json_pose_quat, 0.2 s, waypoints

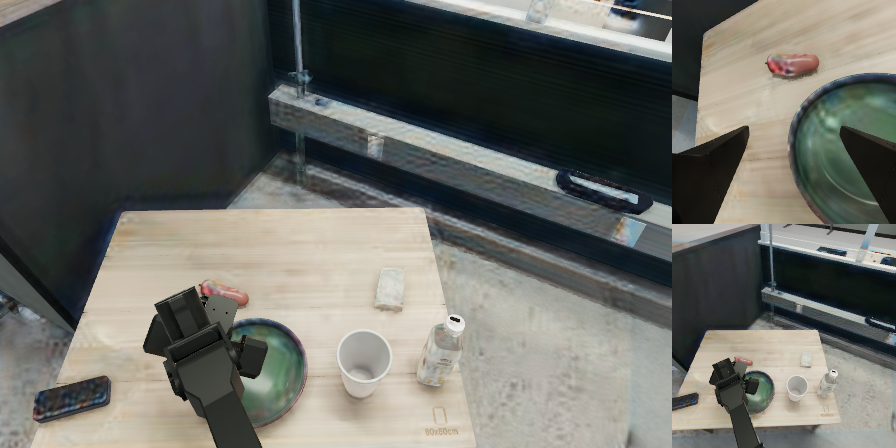R 451 221 128, 59 19 -78, -16 -92 -35, 84. Camera 99 37 841, 65 -6 -76, -7 -100 3
{"arm": {"position": [0.451, 0.221, 0.128], "rotation": [0.145, -0.935, 0.131, -0.297], "gripper": 0.084}}

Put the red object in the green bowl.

{"arm": {"position": [0.511, 0.231, 0.111], "rotation": [0.109, -0.944, -0.056, -0.307], "gripper": 0.086}}
